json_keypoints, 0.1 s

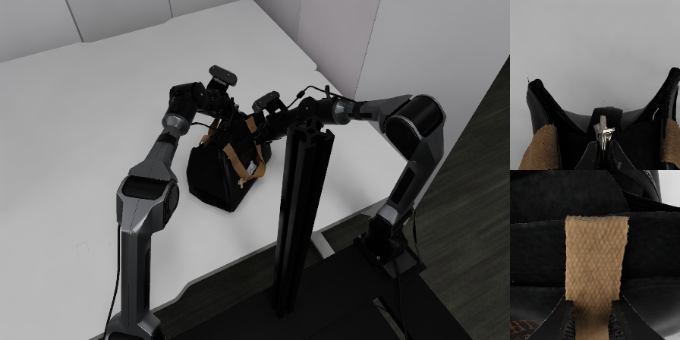R 378 -148 154, 57 39 -72, 39 -90 -18, 18. L 440 -104 213, 33 -60 -73, -89 -46 -3, 2. Camera -274 186 937, 55 -28 -79, -45 -89 0
{"right": {"points": [309.5, -195.6, 240.7, 370.7, -131.3, 157.7, 385.6, -165.5, 150.9]}, "left": {"points": [400.6, -32.9, 300.3, 430.5, -109.6, 212.3, 450.4, -99.3, 212.9]}}

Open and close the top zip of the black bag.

{"right": {"points": [311.4, -198.3, 241.3, 374.8, -141.8, 155.9, 382.7, -159.8, 152.2]}, "left": {"points": [407.1, -36.7, 283.2, 435.7, -110.6, 192.6, 453.4, -101.3, 192.7]}}
